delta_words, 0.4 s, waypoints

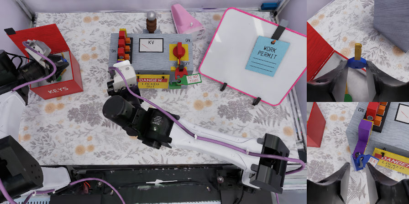R -94 646 266, -32 35 88, 94 1 33, 26. L -317 706 382, 62 30 72, 73 10 -67, 25. Camera 893, 0 95 31, 100 0 0

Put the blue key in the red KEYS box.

R down 3 tipaway 0 open 1 L left 45 down 20 near 5 tipnear 9 ccw 8 tipleft 2 close 11
